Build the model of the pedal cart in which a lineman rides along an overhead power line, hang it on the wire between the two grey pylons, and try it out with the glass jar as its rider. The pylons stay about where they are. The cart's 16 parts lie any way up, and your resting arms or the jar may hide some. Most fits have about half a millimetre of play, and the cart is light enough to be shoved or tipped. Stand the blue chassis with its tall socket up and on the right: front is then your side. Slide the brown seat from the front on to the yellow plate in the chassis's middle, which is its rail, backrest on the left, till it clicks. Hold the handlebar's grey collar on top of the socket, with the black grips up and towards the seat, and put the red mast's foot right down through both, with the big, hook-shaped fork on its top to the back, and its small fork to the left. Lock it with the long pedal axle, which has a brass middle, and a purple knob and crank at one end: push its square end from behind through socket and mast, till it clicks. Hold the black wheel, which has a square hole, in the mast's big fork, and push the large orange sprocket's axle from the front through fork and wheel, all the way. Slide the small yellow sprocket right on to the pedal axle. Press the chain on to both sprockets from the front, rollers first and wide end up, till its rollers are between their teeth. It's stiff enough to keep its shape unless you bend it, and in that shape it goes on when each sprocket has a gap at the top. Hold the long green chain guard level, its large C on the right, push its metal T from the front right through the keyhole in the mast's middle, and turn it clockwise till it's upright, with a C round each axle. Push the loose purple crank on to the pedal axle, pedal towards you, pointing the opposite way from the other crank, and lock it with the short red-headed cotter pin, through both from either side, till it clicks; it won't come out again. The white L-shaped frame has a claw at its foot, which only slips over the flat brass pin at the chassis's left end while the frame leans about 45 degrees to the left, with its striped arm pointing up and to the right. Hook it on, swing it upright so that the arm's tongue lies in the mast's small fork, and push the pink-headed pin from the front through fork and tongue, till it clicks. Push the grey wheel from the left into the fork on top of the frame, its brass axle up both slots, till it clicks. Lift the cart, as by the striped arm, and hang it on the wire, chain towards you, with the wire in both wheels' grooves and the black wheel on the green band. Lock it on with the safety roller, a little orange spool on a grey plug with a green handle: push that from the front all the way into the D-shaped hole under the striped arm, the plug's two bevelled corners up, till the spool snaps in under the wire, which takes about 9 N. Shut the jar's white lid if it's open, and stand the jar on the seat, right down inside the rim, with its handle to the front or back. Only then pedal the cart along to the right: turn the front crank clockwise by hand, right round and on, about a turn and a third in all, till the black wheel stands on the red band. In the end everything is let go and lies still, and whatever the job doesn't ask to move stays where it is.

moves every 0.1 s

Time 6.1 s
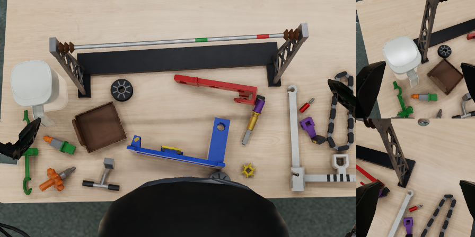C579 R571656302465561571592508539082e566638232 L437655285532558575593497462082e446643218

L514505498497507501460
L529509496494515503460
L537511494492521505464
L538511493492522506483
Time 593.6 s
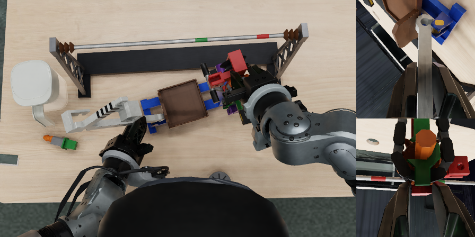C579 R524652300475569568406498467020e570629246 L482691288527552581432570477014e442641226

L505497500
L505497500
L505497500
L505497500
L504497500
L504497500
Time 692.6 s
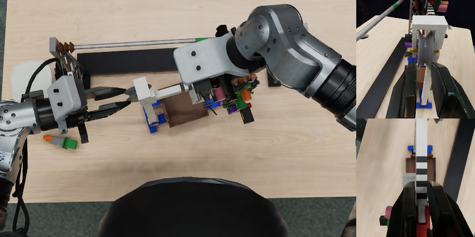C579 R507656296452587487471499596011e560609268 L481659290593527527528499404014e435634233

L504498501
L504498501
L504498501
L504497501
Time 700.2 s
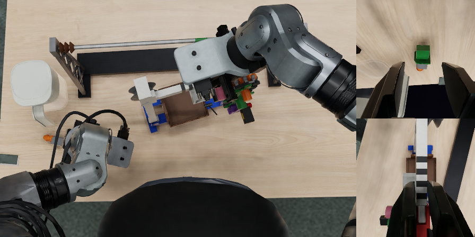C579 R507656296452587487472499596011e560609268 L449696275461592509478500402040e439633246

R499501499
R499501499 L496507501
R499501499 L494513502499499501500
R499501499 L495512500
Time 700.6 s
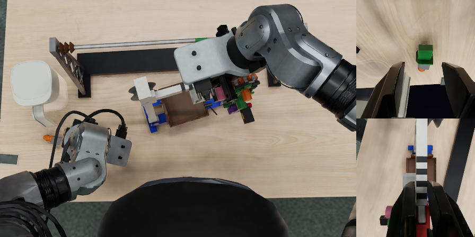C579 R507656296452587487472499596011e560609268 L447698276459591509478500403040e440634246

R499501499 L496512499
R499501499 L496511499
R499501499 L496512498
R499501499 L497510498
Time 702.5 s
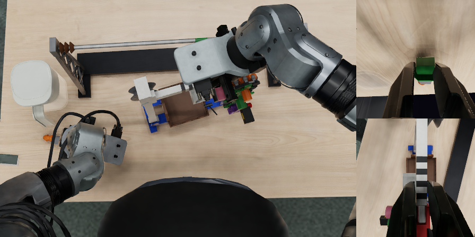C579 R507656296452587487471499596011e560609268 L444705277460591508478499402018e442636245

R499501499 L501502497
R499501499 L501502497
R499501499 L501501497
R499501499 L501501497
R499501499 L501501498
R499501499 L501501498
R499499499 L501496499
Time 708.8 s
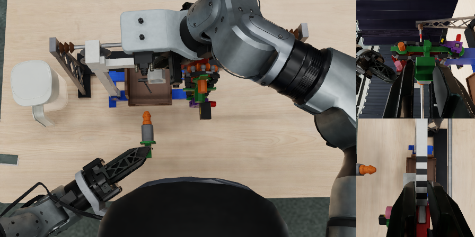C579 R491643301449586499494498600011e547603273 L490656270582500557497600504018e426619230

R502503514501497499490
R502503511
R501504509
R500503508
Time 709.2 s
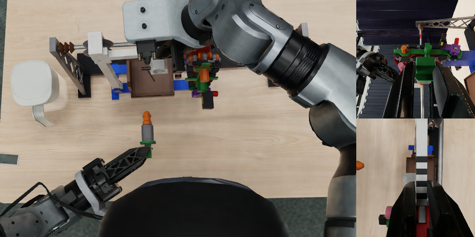C579 R491644305450587498492498600011e545602274 L490656270582500557497600504018e426619230

R499502509
R500501508
R500501508
R500502508
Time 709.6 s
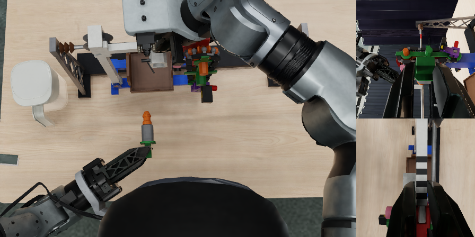C579 R491644308450586498492498600011e543602274 L490656270582500557497600504018e426619230

R499502506
R500501506
R501500503
hold
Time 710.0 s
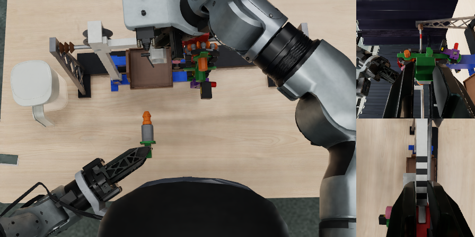C579 R491644309450586498492498600011e542602274 L490656270582500557497600504018e426619230

hold
hold
R500503500
R500506500
R500508500
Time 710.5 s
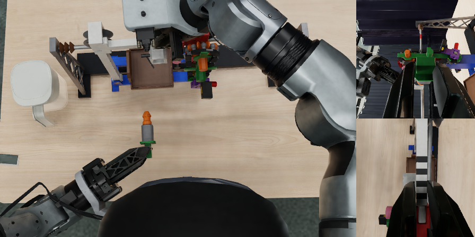C579 R491645309450587498492497600011e542602274 L490656270582500557497600504018e426619230

R500510500
R501512499
R501512500
R501511499499500499490
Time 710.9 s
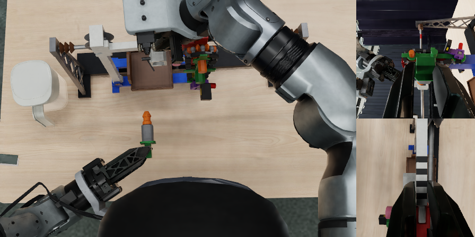C579 R491648309450587498492497600011e541604274 L490656270582500557497600504018e426619230

R501510499
R502511498498501498490
R503512497498501498490
R504511496497501498490
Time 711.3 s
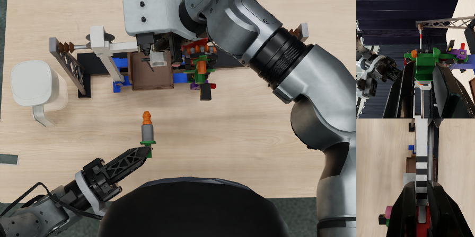C579 R491649310451587499492497600011e541605274 L490656270582500557497600504018e426619230

R504511495497501498490
R504511495497500498490
R504512495496501497490
R504512495496501497490
R505511496497501497490
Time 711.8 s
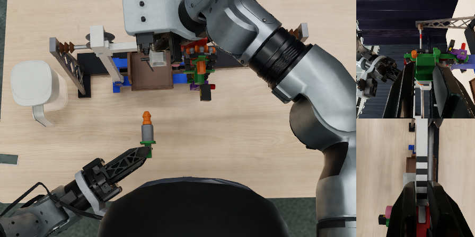C579 R491649310451587498492498600011e541605274 L490656270582500557497600504018e426619230

R505511495497500498490
R504511495497500498490
R504511495497500498490
R505511496497501498490
R505511495497501498490
R505511495497501498490
R504511495497500497490
R504511495497500498490
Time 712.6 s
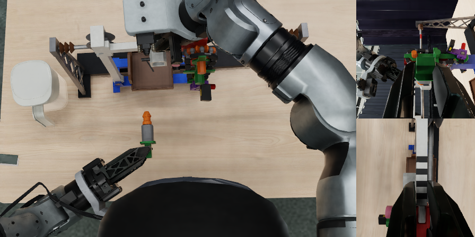C579 R491649310451587498492497600011e541605274 L490656270582500557497600504018e426619230

R505511496497501498490
R504511495497501498490
R504511495497501498490
R505511495497501498490
R505511495497500498490
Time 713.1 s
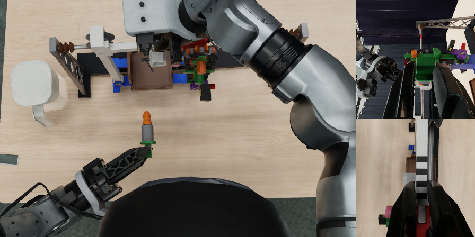C579 R491649310451587499492497600011e541605274 L490656270582500557497600504018e426619230

R505511495497500498490
R504511495497501498490
R504511496497501498490
R505511495497501497490
R505511495497501497490
R505511495497501498490
R505511495496501498490
R504511495496500498490
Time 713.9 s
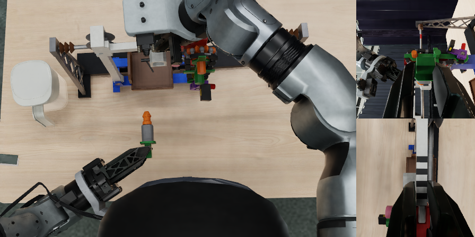C579 R491649310451587499492497600011e541605274 L490656270582500557497600504018e426619230

R504511496497501498490
R504511496497501498490
R504511495497500498490
R504511495497500498490
R504511495497501498490 L503502513
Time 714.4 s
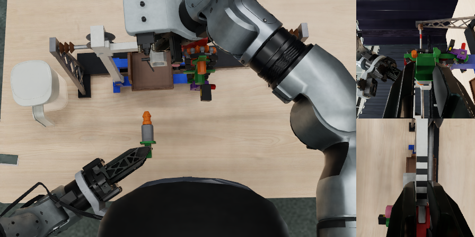C579 R491649310451587498492497600011e541605274 L490656270582500557497600504018e426619230

R504511495497501498490 L506503524
R504511495497501498490 L505505529500499501490
R504511495497501498490 L503505526
R504511495497501498490 L503505521
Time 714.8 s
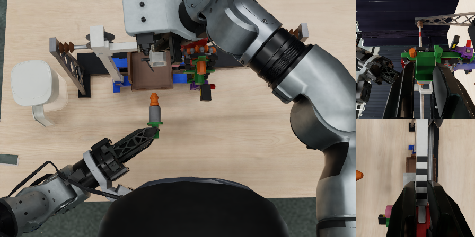C579 R491649310451587499492497600011e541605274 L493657278583499556497600506018e428623234

R505511495497501498490 L503504518
R505511495497501498490 L502503515500498500490
R505511495496501498490 L501502513
R505511495496501498490 L501501512500498499490
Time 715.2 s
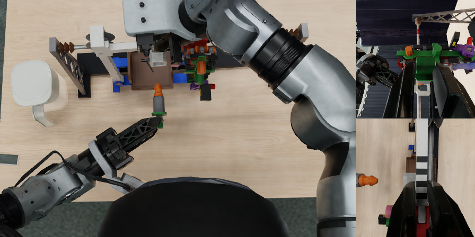C579 R491649310451587499492497600011e541605274 L494658282583500556497600505018e430625236

R505511496496501498490 L500500510
R504511496497501498490 L501500510
R504511495497501498490 L501500510500497499490
R504511495497501498490 L502500511500497499490
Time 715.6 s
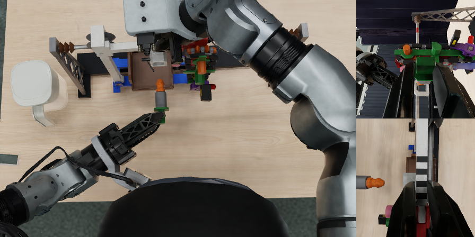C579 R491649310451587498492497600011e541605274 L495659284582499557498600504018e430626237

R504511495497500498490 L500499509
R504511495497501498490 L499499507
R504511495497501498490 L499498506
R504511495497501498490 L499498505
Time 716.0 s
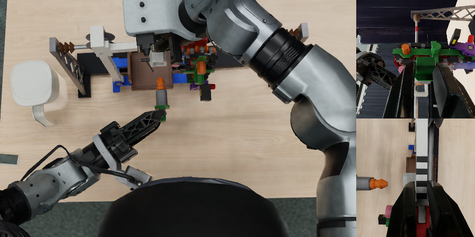C579 R491649310451587499492497600011e541605274 L495659285582500558497600504018e431627237

R505511495496501498490 L499498505
R505511495496501498490 L499498505
R504511496497501498490 L499498505
R504511496497501498490 L499497505
R504511496497501498490 L500497505
R504510496497501498490 L500498504
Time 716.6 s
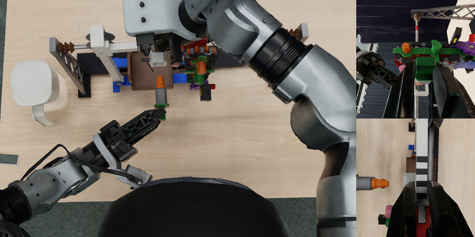C579 R491649310451587499492497600011e541605274 L495659286581499558498600504018e431627237

R504510496497501498490 L500498503
R504511495497501498490 L499498503
R504510496497501498490 L499498503
R504511495497500498490 L499498503
R504511495496501498490 L499499503
R504510496497501498490 L499499503
R504510496497501498490 L500499502
R504511496497501498490 L500499502
R504511496497501498490 L500498502
R504510496497501498490 L500499501
R504510495497501498490 L500499501
R504510496497501498490
R504510495497501498490
R504510496497501498490
R504510496497501498490
R504511496497501498490
R504510496497501498490
R504510496497501498490
R504511496497501498490 L500500503
R504510496497501498490 L499500506
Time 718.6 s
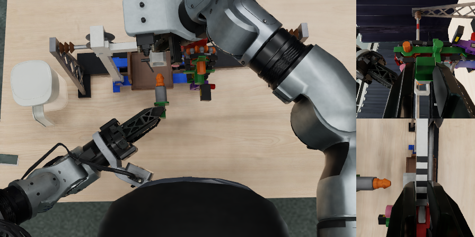C579 R491649310451587499492497600011e541605274 L495659287581499559498600505018e431627238

R504510496497501498490 L499501506
R504511496497501498490 L499500506
R504510496497501498490 L499500505
R504510496497501498490 L499500505
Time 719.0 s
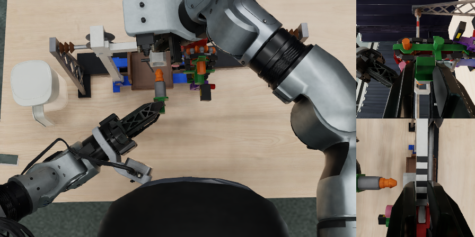C579 R491649310451587499492497600011e541605274 L495659288581499559498600505018e431627239

R504511496497501498490 L499500503
R504510496497501498490 L500500502
R504510496497501498490
R504511496496501498490
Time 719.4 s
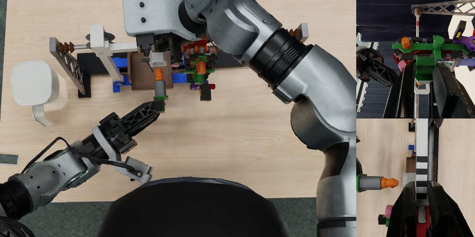C579 R491649310451587499492497600011e541605274 L495659289581499559498600505018e432627239

R504510496497501498490
R504510496497501498490
R504510495497501498490
R504510495497501498490
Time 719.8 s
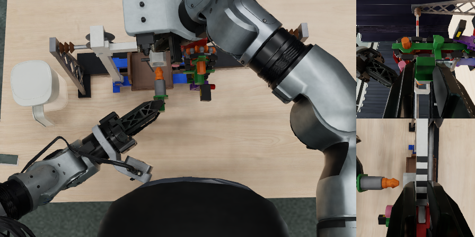C579 R491649310451587499492497600011e541605274 L495659289581499559498600505018e432627239

R504511495497501498490
R504511496497501498490
R505510496497501498490
R505510495497501498490 L500499502
R504510495497501498490 L499499503
R504510496497501498490 L499499505
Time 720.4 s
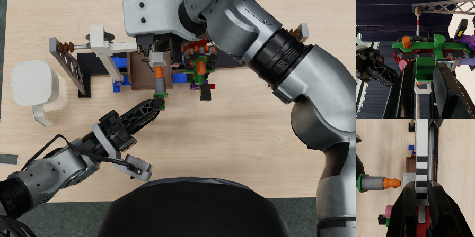C579 R491649310451587499492497600011e541605274 L494658290581499559498600505018e432627239

R504510496496501498490 L499500506
R504510496496501498490 L499500507
R504510496497501498490 L499501507
R504510496497501498490 L499501505
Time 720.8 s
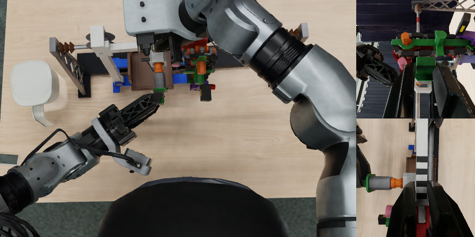C579 R491649310451587498492497600011e541605274 L494658292581499559498600505018e432627241

R504510496497501498490 L499500505
R504511495497501498490 L499500506
R504511496497501498490 L499500506
R504510495497501498490 L499500506
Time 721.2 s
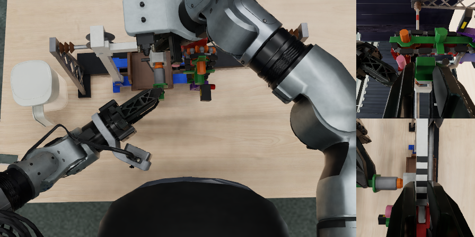C579 R491649310451587499492497600011e541605274 L494659294581499558498600505018e433627242

R504510495497501498490 L499500505
R504510495497501498490 L499499504
R504510496497501498490 L499500504
R504511496497501498490 L499499504
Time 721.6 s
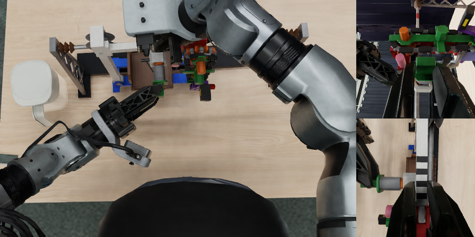C579 R491649310451587499492497600011e541605274 L494659295581499558498600505018e433628242

R505510496497501498490 L499500505
R505510496497501498490 L499499504
R504510496497501498490 L498500505
R504510496497501498490 L498499506
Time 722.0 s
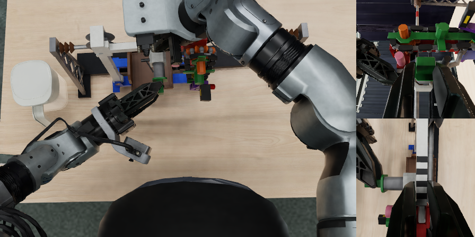C579 R491649310451587499492497600011e541605274 L494659296581499558498600504018e434628243

R505510496497501498490 L498499507
R504510496497501498490 L499499507
R504510496497501498490 L500500500500500500490
R503510495497501498490 L500500500
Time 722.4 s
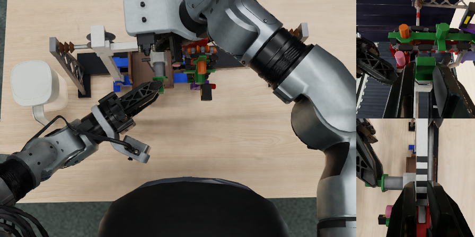C579 R491649310451587499492497600011e541605274 L494659296582499557499600504018e434628244

R503511495497501498490 L500499500
R503510495496501498490
R503510495497500498490
R504511495497501498490
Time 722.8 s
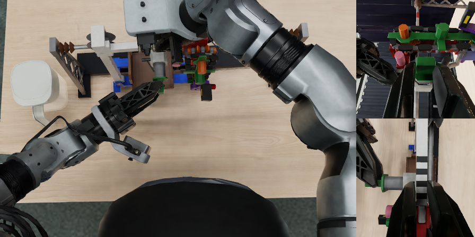C579 R491649310451587499492497600011e541605274 L494659296582499557498600504018e434628244

R503510495497501498490
R503510495497500498490
R504510495496501498490
R503510496497501498490
R503510496497501498490
R503511496497501498490
R503511495497501498490 L500500498499500499490
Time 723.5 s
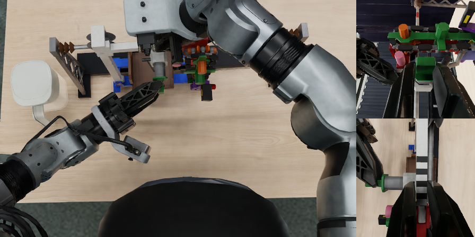C579 R491649310451587499492497600011e541605274 L494658296582499557498600504018e434628243

R503510495497501498490 L500501496
R503510495497500498490 L500501497
R503510495497500498490
R504511495497501498490 L500501501
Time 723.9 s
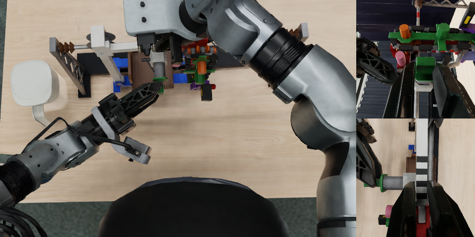C579 R491649310451587499492497600011e541605274 L494658296582499558499600504018e434628243

R503510496497501498490 L499501502
R503510495497501498490 L499501503
R504511495497501498490 L500501504
R504510496497501498490 L500501505
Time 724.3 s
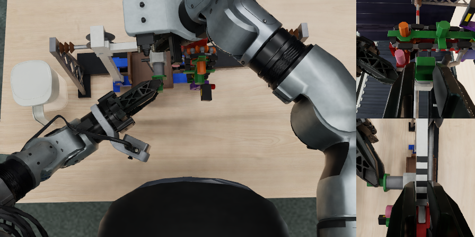C579 R491649310451587499492497600011e541605274 L494658297582499558499600503018e434628244

R504510495496501498490 L500501504
R504510496496501498490 L500501503
R504510496497501498490 L500501503
R504510496497501498490 L500501503
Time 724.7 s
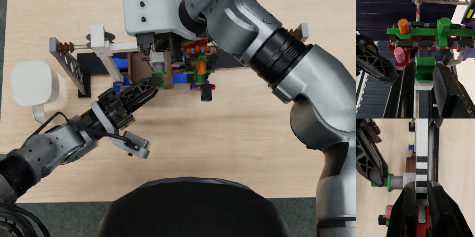C579 R491649310451587498492497600011e541605274 L494658298582499558499600503018e434628244

R504510495497501498490
R504511495497501498490
R504511495497501498490
R504510496497501498490
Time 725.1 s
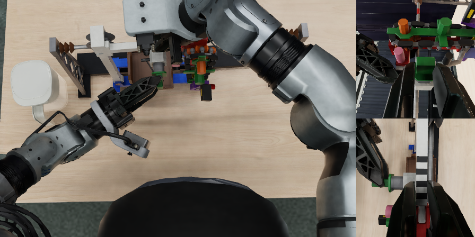C579 R491649310451587499492497600011e541605274 L494658298582499558499600503018e434628245

R504510495497500498490
R504510495497501498490
R504510496497501498490
R504510496497501498490
